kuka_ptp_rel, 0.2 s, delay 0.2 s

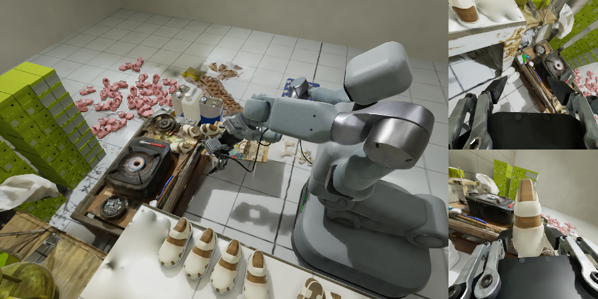R joints -4 50 -59 118 63 -16 67, 582 -40 198, 97 16 -21, 22 -92 32, 65. L joints -114 -70 134 -116 145 -17 -52, 483 304 400, 53 38 -75, 80 -51 31, 82. Camera 220 738 1093, 24 -59 -77, -93 -37 0

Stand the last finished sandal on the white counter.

R: PTP_REL {A1 1.28, A2 1.68, A3 -2.65, A4 -2.49, A5 -7.26, A6 1.71, A7 -1.74}
R: GRIP(24.1)
L: PTP_REL {A1 0.98, A2 1.05, A3 -1.85, A4 -2.65, A5 0.54, A6 -1.73, A7 4.73}
L: GRIP(82.1)
